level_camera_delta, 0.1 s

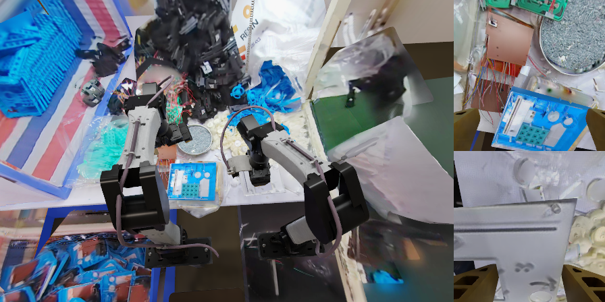R 96 772 319, 1 100 0, -15 0 99, 54. L -187 709 390, 4 99 11, 92 -8 37, 93. Camera 842, 0 89 46, 100 0 0

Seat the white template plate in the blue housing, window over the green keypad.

R458473508505506504487 L464489482505506497501
